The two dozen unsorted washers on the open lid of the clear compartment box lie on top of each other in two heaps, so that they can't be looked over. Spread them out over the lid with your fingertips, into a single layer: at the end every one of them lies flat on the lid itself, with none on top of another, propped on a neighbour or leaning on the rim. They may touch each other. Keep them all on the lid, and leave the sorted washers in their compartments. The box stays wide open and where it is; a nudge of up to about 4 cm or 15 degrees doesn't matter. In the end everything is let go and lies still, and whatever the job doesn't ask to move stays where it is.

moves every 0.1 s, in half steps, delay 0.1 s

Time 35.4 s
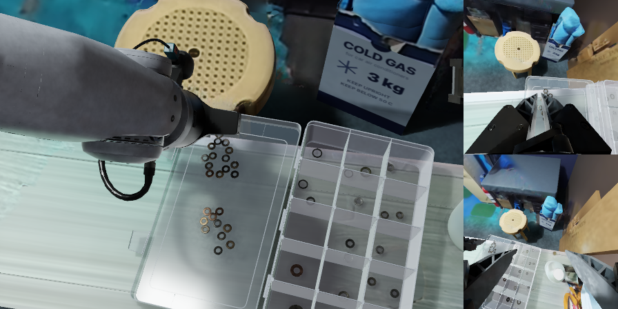C565 R567637330501584555600499500082e615608238 L492695346520590538598485484006e438574300

L482490488
L484494488
L487496490
L491496491
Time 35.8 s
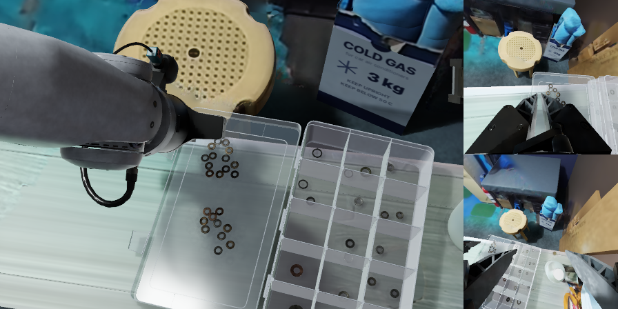C565 R567637330501584555600499500082e615608238 L488693344520590538598485484006e434571298

L491496493
L491496493
L491496493
L491496493
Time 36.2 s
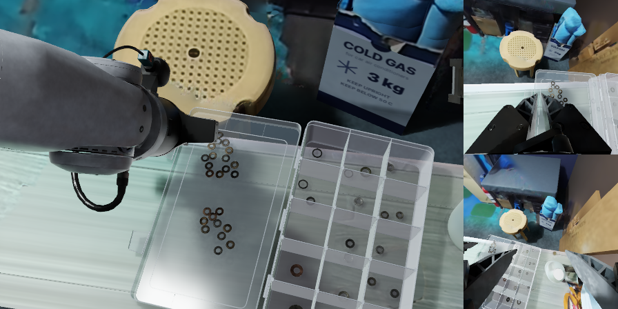C565 R567637330501584555600499500082e615608238 L486693342520590538598485484006e433570297

L495498495
hold
hold
hold
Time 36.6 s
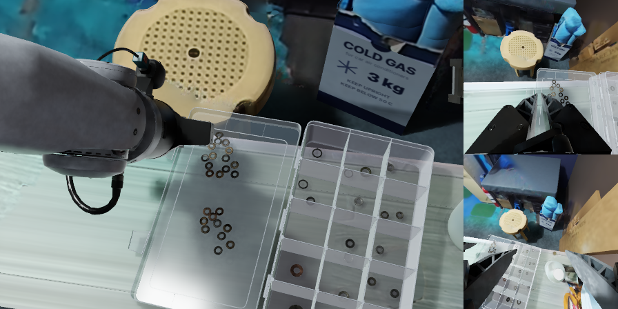C565 R567637330501584555600499500082e615608238 L485692342520590538598485484006e432570297

L513508490
L524516483
L535530475
L541538478
L539538491
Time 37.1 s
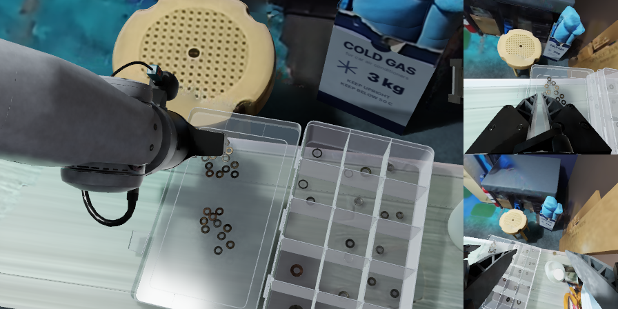C565 R567637330501584555600499500082e615608238 L491697339520590538598485485006e436573299

L533534504
L524528515
L519526518
L514518516
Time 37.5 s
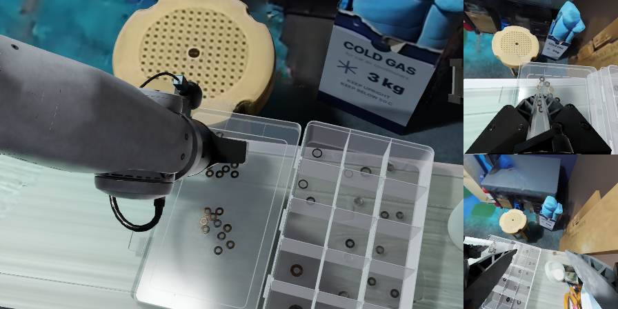C565 R567637330501584555600499500082e615608238 L496702341520590538598485484006e441578301

L510512513
L510506513
L508506515
L508504517
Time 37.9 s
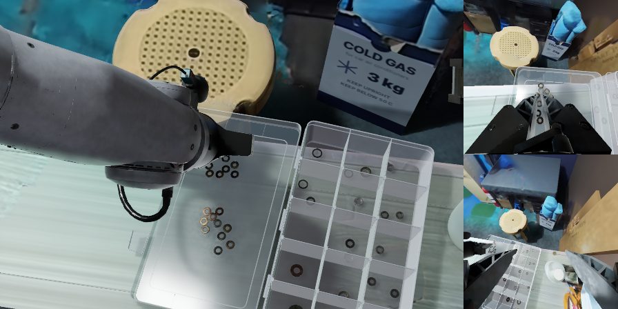C565 R567637330501584555600499500082e615608238 L497704345520590538598485484006e443581302

L508502517
L508502515
L508502515
L508502513
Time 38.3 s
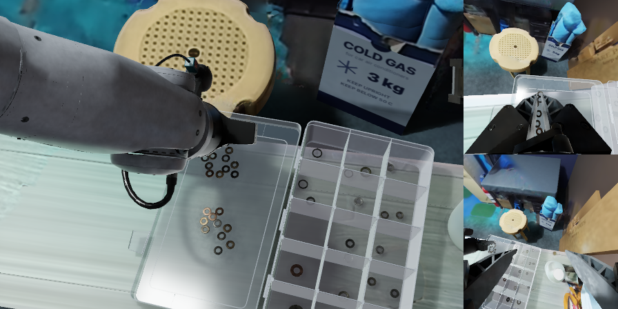C565 R567637330501584555600499500082e615608238 L498704348520590538598485484006e444581302

L508502513
L505494505
L502486500
L489470493
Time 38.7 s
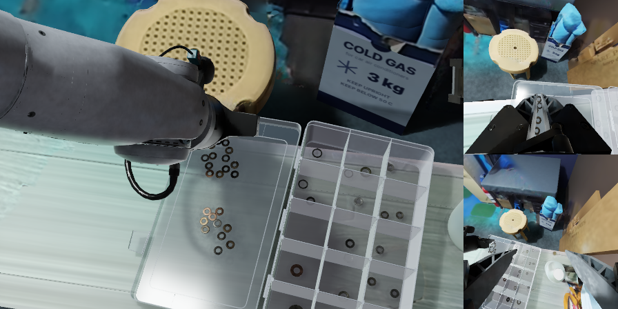C565 R567637330501584555600499500082e615608238 L499703350520590538598485484006e444581302

L474458489
L463462483
L465472481
L467480480
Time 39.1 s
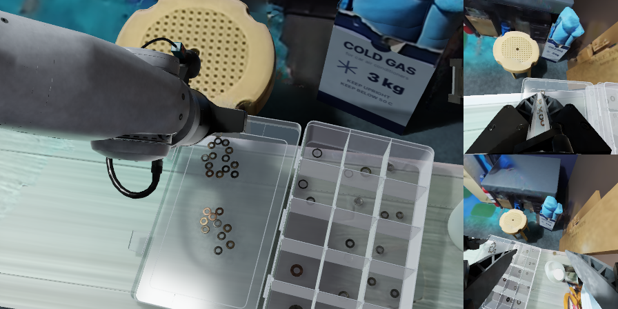C565 R567637330501584555600499500082e615608238 L494696347521590538597484484006e439575300

L478484487
L481490491
L483492490
L485496490
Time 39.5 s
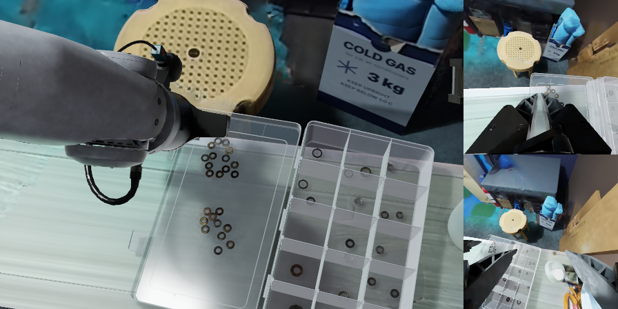C565 R567637330501584555600499500082e615608238 L489693344520590538598485484006e435572298

L489496491
L489496493
L489496493
L491496493
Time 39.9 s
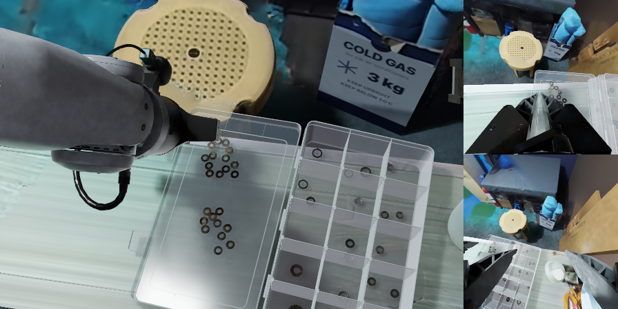C565 R567637330501584555600499500082e615608238 L487693343520590538598485484006e433570297

L491498493
L496498497
hold
hold
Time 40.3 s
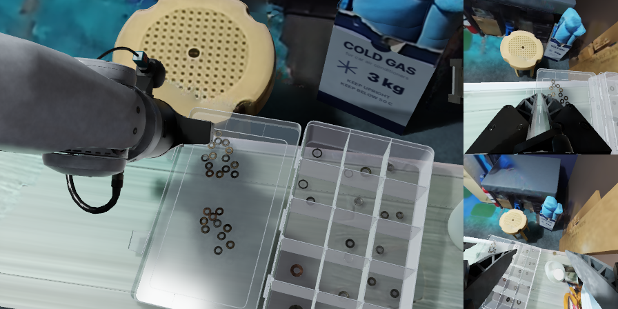C565 R567637330501584555600499500082e615608238 L485692342520590538598485484006e431569296

hold
hold
L483470494500500500540
L468440488500500500540
L450422489502498500540
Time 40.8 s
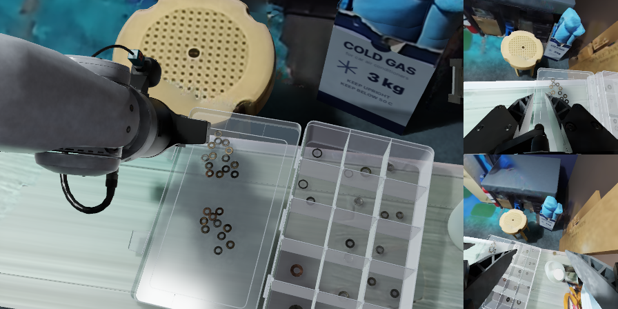C565 R567637330501584555600499500082e615608238 L483688341520591537598485484029e429566294

L439418484502498500540
L429424479500498500531e415458425
L424428478500500500515e412468417
L427440480
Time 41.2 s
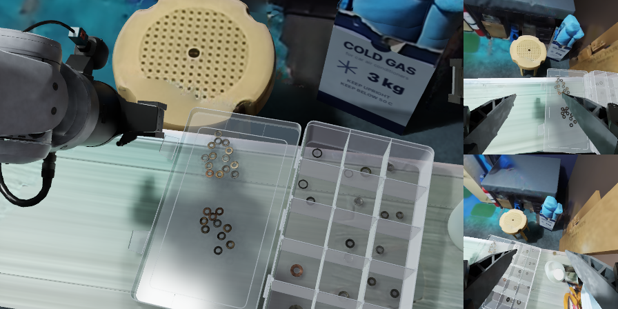C565 R567637330501584555600499500082e615608238 L471673336520591537598485484080e415557282

L429448479
L458472489
L488490500
hold
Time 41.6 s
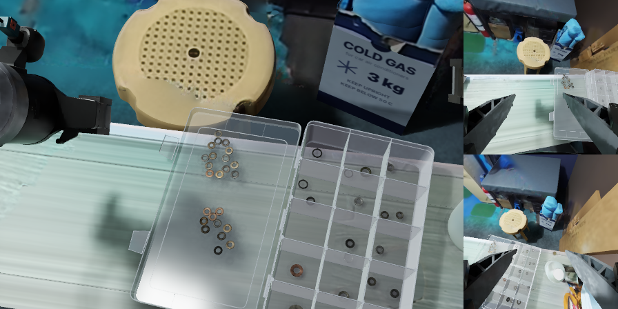C565 R567637330501584555600499500082e615608238 L460666333520590538598485484081e405553270

hold
hold
hold
hold
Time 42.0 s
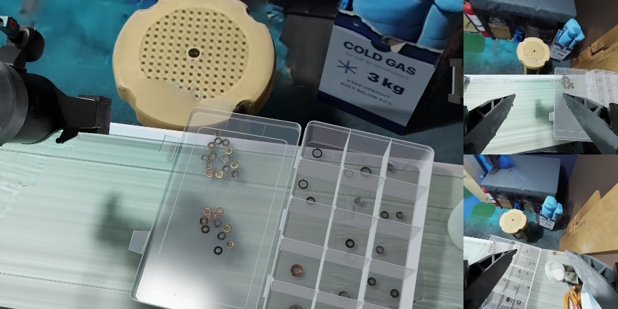C565 R567637330501584555600499500082e615608238 L460665333520590538598485484081e405553270

hold
hold
hold
hold
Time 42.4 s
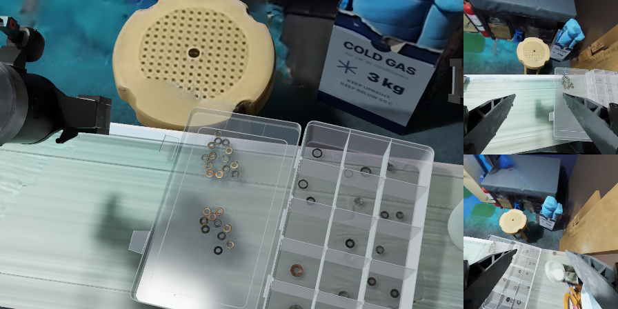C565 R567637330501584555600499500082e615608238 L460666333520590538598485484081e405553270

hold
hold
hold
hold
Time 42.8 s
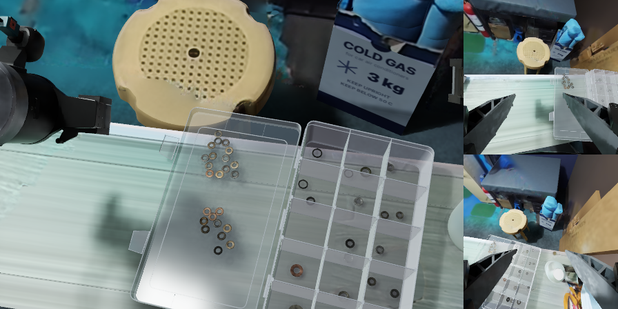C565 R567637330501584555600499500082e615608238 L460666333520590538598485484081e405553270

done
